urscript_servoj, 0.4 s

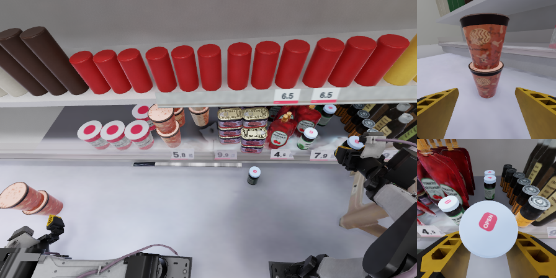R joints -40 91 45 14 -35 -20, 382 -421 113, 90 1 -44, 0 -100 -1, 43. L joints 93 151 70 78 57 4, 117 745 -23, 81 58 -4, 58 -81 -1, 93. Camera 26 9 700, 56 10 -82, 5 -100 -8
servoj([-0.6927, 1.5949, 0.7843, 0.2370, -0.6131, -0.3497]) # right
rq_move(137) # right
servoj([1.6184, 2.6434, 1.2145, 1.3603, 0.9919, 0.0633]) # left
rq_move(3) # left

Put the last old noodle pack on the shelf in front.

servoj([-0.6927, 1.5949, 0.7843, 0.2370, -0.6118, -0.3494]) # right
rq_move(153) # right
servoj([1.6137, 2.6540, 1.2145, 1.3603, 0.9919, 0.0554]) # left
rq_move(0) # left
